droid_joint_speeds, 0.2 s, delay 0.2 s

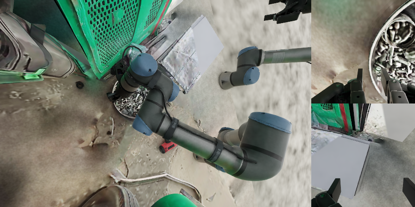R joints -73 -53 -111 -77 82 15, 368 -368 427, 49 1 -87, -1 -100 -1, 87. L joints -93 -131 -75 -65 113 43, 724 228 68, 2 38 -92, -74 -62 -27, 29. Camera 790 282 729, -37 -18 -91, -82 -39 41

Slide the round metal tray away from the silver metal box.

[0.00, 0.00, 0.00, 0.00, 0.00, 0.00, 0.01, 0.01, -0.01, -0.03, 0.04, 0.00, 0.01, 0.68]
